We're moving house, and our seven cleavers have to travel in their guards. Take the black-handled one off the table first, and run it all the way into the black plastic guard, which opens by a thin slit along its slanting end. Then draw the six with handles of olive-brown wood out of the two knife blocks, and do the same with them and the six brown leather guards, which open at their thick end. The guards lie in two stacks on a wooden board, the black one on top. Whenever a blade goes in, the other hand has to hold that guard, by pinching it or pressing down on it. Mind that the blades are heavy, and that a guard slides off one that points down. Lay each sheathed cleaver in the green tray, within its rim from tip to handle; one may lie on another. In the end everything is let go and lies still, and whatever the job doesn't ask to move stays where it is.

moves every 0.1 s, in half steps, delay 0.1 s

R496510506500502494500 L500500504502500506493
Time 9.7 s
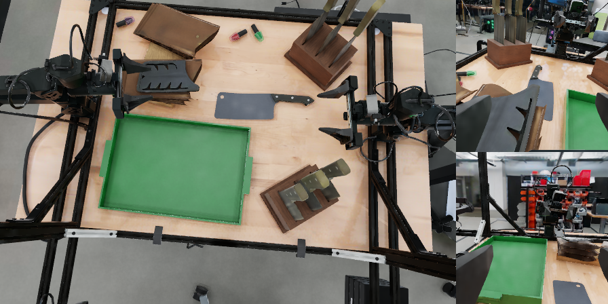C578 R555687318400491498498499600080 L450696340599513511512487402080

R491520513501504488500 L500498508505500510493
R489526517501506484500 L501498510507500514500
R489524515501506484500 L502498508507500514500
R489524515501506484500 L502498508505500514491
R491524517501506484500 L503500510505502514491
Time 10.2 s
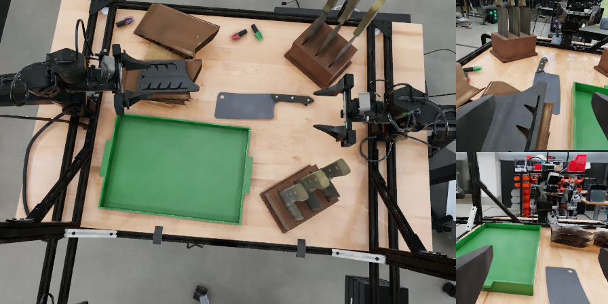C578 R553691322400502502502499600080 L450695342597522512514492401072

R491526517501506484500 L503500510505502514495
R491526517501504484500 L502498508505502514500
R491524515501504484500 L503498510505500514500
R491524515499504484493 L505500510505502514490
R491524515499504484493 L505500510505504514490
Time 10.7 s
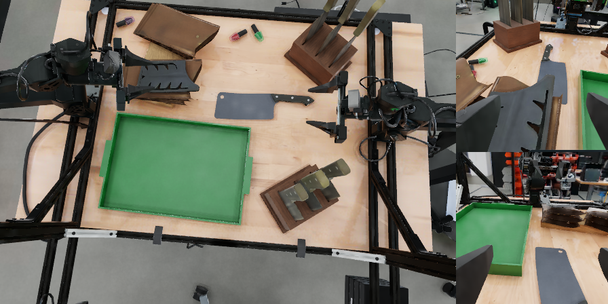C578 R551697326401515507507497600079 L451695345594533513514498401064

R491526517501504484495 L505496510503504514494
R491526517501504484500 L505498510503504516500
R491526517501504484500 L505498510503504514500
R491526515499504484500 L505498510503506514490
R491524515499502484500 L505498510503506512490
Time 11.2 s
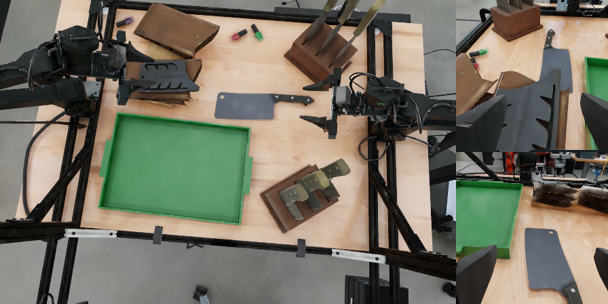C578 R549703331405529512511495599073 L452695347589544511511502401055

R491524517499502484500 L507498510503506512493
R491526517499502484500 L507498510501506512500
R491526517499504484500 L505498510501506512500
R493518510497502488500 L502500508501506510500
R493518510497502488493 L504498506500506508489
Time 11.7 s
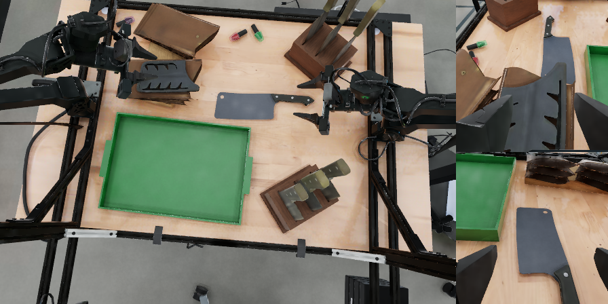C578 R547710335410542514513495599073 L453694350584553507506504400046

R493522512497500488493 L504498508500506508489
R491524515497500488495 L504500508501508510493
R493524514497502488500 L504500508499508508500
R493520512497502488500 L504498508499506508500
R493518510497500490500 L504500506500506506500
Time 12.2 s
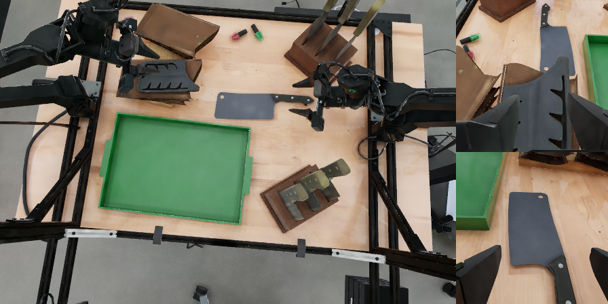C578 R545715338415551514514495599067 L454695352580560502500504400035

R493516508498500492500 L504498504500506506500
R497516508498500492500 L502502504500504506500
R496514506498500492500 L502500504498504504493
R496512506498500494500 L502500504498504502493
R496512504496500496500 L502498504500504502495
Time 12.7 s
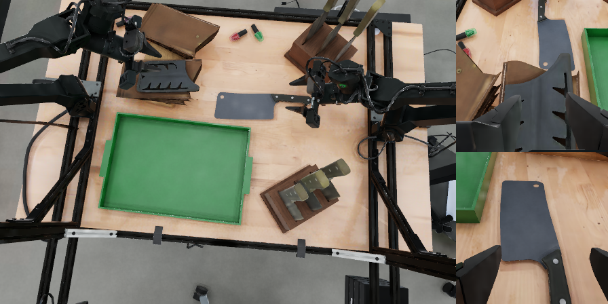C578 R543718341419557514515496599067 L455695353577564499496503400031

R496512504 L502498502500504504500
R496508504498500496500
R498510504 L500498502
R498510504498500496500 L502498504498504502500
R498510504498500496500
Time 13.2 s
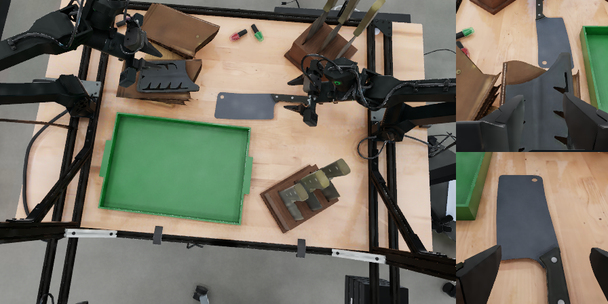C578 R542720342421560514515497599067 L455695354575566497494502400028

R496508504498500496500
R498510504 L502500502500504502500
R498510504498500496500
R496510502496500496500 L500500502
R496508504498500496500 L500502502500502502500
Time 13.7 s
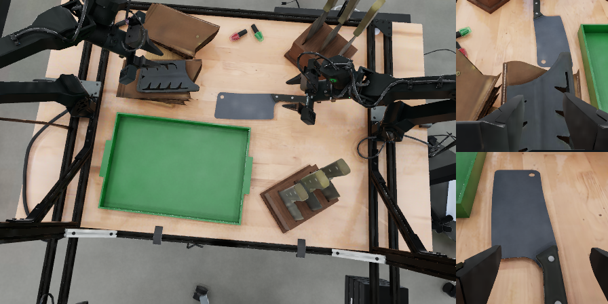C578 R542722344423562513515499599067 L456695355574567494491502400028

R498508504498500496500 L502500502498504502500
R500504500
R500502500
hold
hold
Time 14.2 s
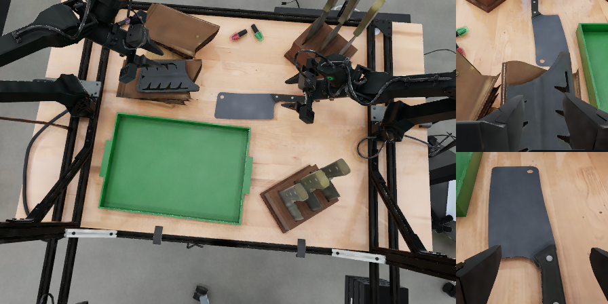C578 R541723344424564512516500599067 L456695355574567493490500401028

hold
R500502496
hold
R500514500 L500508500500500496500
R500526500 L500518500500500492500
R502532500 L500526500499500490500
R502530498 L500524500499500488500
R502532498 L500524498497500488500
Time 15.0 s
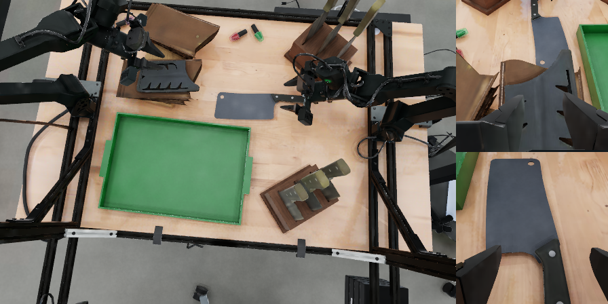C578 R541728344424564512515500599067 L456698355577563492489501401028

R502532498 L502524498497500488500
R502532498 L502524498499500490500
R502518500 L500514498500500494500
R500510500 L500518498498500492500
R502512500 L500524498497502488500
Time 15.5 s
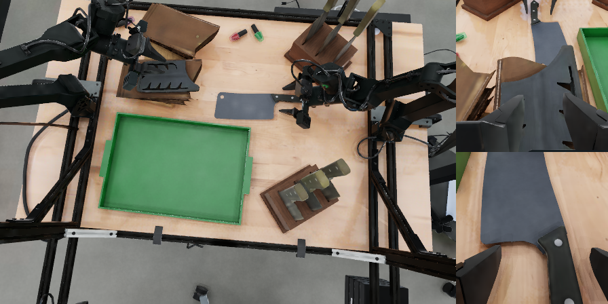C578 R541734344424564512515500599067 L456703355582556492489501401028

R502514500 L500530500499500486500
R502512500 L500528498499500488500
R502514500 L500530498499500488500
R500514500 L500530498497502490500
R500514500 L500530498497502490500
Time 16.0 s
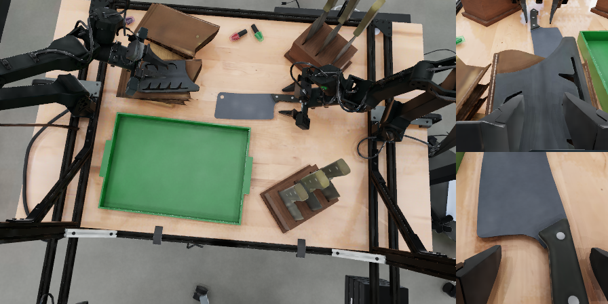C578 R541737344424564512515500599067 L456710354588547491489501401028

R500512500 L500526500498500492500
R502508500 L500526500
L500526500
R502504500 L500516500
L500508498
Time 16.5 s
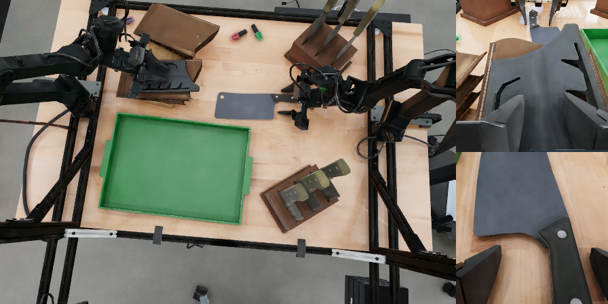C578 R541738344423563512515499599067 L457716355590542490489501401028

R502502498498500498460 L498504498
R502502500498500498460 L498504500
R502504500500500498460 L498504500
R502504500500502498465 L498504500
R502502500500502498477
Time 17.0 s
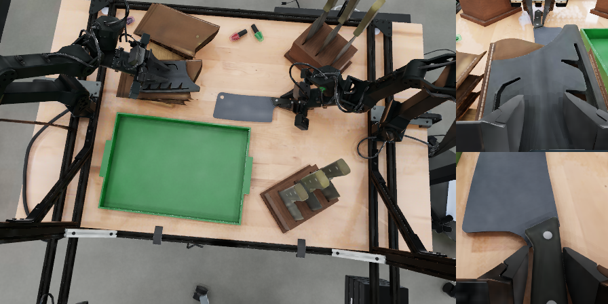C578 R541738344423563511515500599023 L457716355590542490489501401028

R502502500500500498480 L498504498
R504502500500500500479 L498504500
R502502500500500500479 L498504500
R502492500 L498504500
R502480500
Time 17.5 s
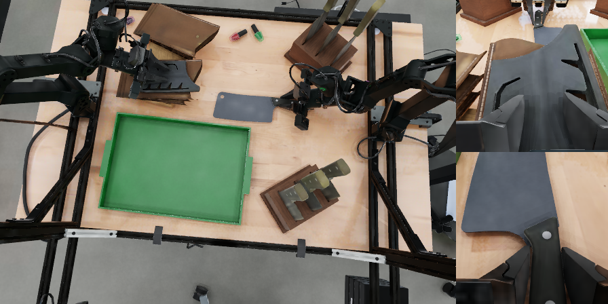C578 R541738344424564512515500599022 L457716355590542490489500401028

R502480500 L498504498
R498476500 L500504498
R496470500 L500504498
R496468500 L498504498
R496466502 L498504498
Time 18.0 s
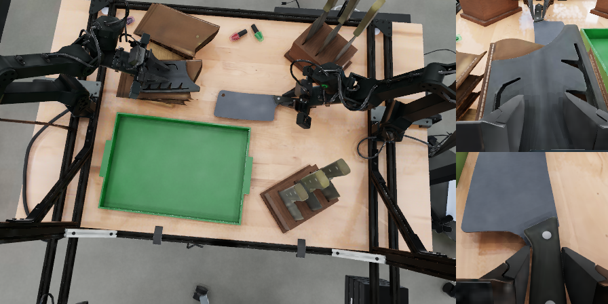C578 R542733344425565512515500599022 L457716355590542490489501401028

R494466502506498502490 L498504500
R492466502510494501490 L498504500
R490466503512494501490 L498504500
R490468503512496501490 L498504498
R492468502512494501490 L500504498
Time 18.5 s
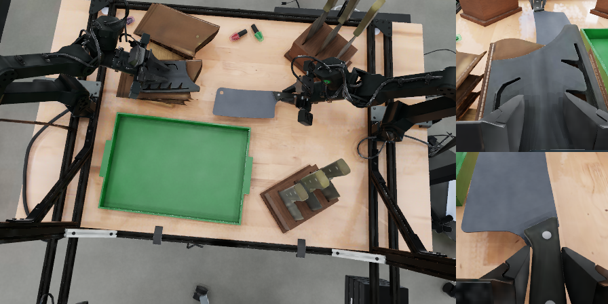C578 R541726344425564513512494599022 L457716355590542490489500401028

R492466504512494501490 L498504498
R492472502510496501490 L498504500
R496470502508496500490 L498504500
R500468504510496495490 L498504498
R500466504509496491490 L500504498
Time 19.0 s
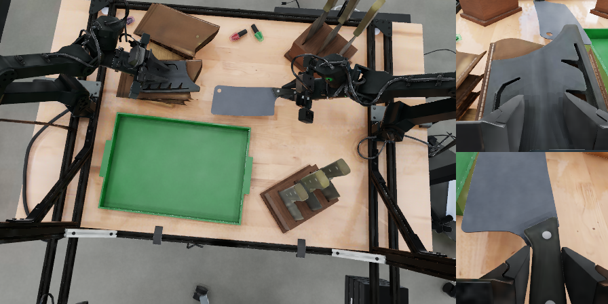C578 R539719345425564515508485599022 L457716355590542490489500401028

R500468502509496491490 L500504498
R500466504510496493490 L498504498
R502468502510496493490 L498504500
R502470508501500488490 L498504498
R503472516491504481490 L498504500
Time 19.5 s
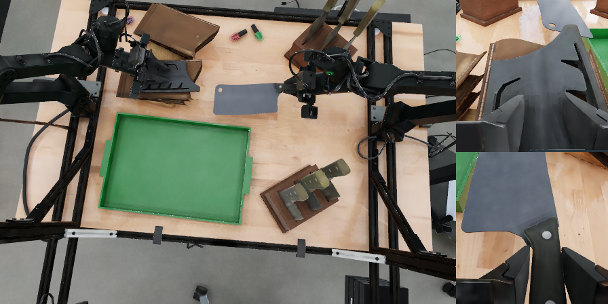C578 R540712345430569518503477597022 L457716355590542490489501401028

R503476518489508479490 L498504500
R497478514489508489490 L498504498
R493482514490506497490 L498504498
R491482515490506501490
R491484511490506501490 L498506500
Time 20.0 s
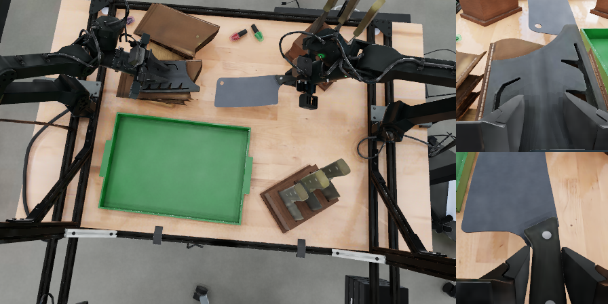C578 R540707349439578515506485599022 L457716355590542490489501401028

R491484509492506500490 L498504500
R493484508492504500490
R493486508494504500490
R493488508494504500490
R494490506494502500490
